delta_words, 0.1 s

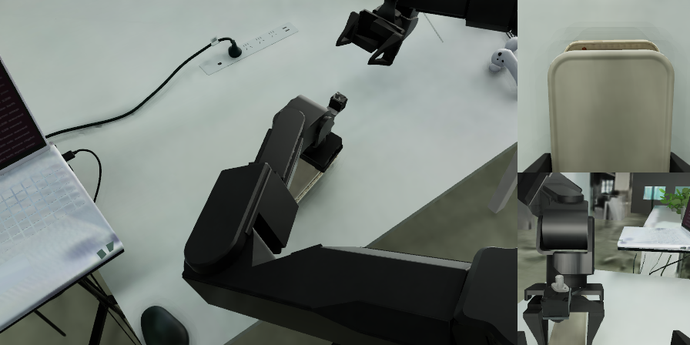R 195 626 722, -65 -13 -75, -75 -3 66, 73. L 114 767 561, 16 96 21, 78 0 -62, 57. Camera 814, 0 83 56, 100 -1 0

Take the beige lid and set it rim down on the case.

R right 0 open 1 L left 1 down 9 tipaway 0 close 40
